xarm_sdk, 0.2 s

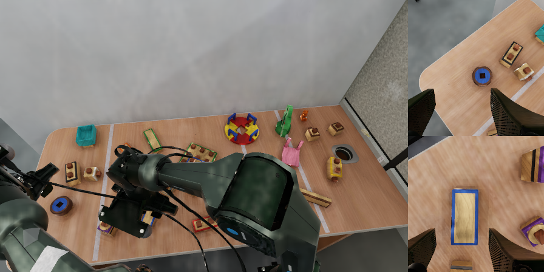R 195 152 50, -1 -1 -100, 46 89 -1, 54. L 179 377 197, 32 41 -85, 78 -62 0, 58. Camera -31 33 657, 59 -6 -80, -10 -100 0
right.set_servo_cartesian([195.2, 151.9, 49.6, -179.5, -0.1, 152.7])
right.set_gripper_position(461)
left.set_servo_cartesian([178.9, 377.3, 197.0, -180.0, -31.3, 51.6])
left.set_gripper_position(493)

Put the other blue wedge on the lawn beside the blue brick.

right.set_servo_cartesian([196.2, 152.1, 46.0, -179.9, -0.1, 152.8])
right.set_gripper_position(457)
left.set_servo_cartesian([178.9, 377.3, 197.0, -179.9, -31.3, 51.5])
left.set_gripper_position(505)
